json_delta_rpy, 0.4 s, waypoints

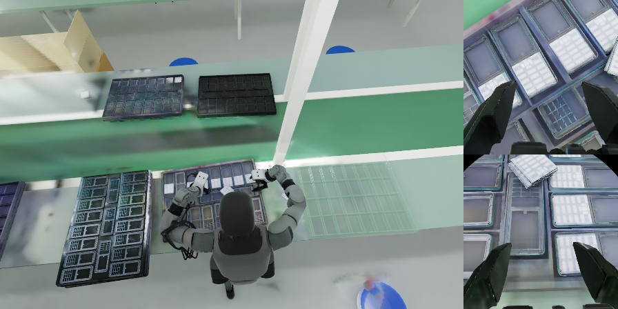R 314 -83 39, -6 71 -71, 100 8 -1, 65. L 305 170 64, 54 -23 -81, -46 -88 -6, 67. Camera -150 19 1161, 50 0 -87, -5 -100 -3

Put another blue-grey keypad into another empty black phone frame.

{"right": {"position": {"x": 0.0, "y": -0.2, "z": -0.3}, "grip": 0.81}, "left": {"position": {"x": -17.4, "y": -106.4, "z": -17.2}, "rotation": {"roll": -2.5, "pitch": 2.0, "yaw": -18.1}, "grip": 0.83}}
